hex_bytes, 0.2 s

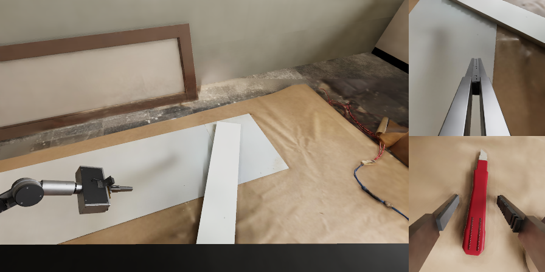R 341 848 119, -41 81 41, 70 0 71, 53. L -296 702 346, 63 70 33, 47 0 -88, 0. Base. Camera 865, 0 75 66, 100 0 0

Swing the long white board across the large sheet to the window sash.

80080080080080080067D804802801800800800FFF800800800
